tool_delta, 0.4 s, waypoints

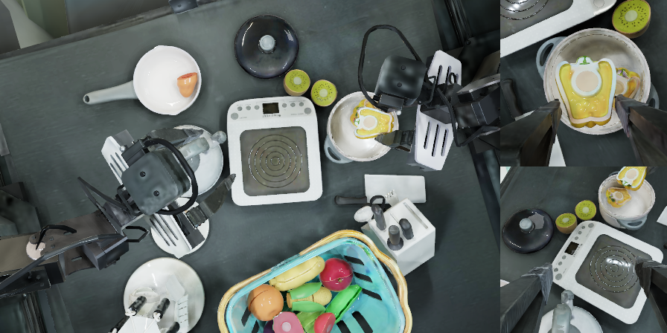R -48 549 25, 69 54 49, 58 0 -82, 60. L 200 662 81, -44 90 -1, 25 13 96, 40. Camera 788, 0 100 3, 100 0 0

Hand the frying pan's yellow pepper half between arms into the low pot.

R500499500500500500500 L491493525508502499484
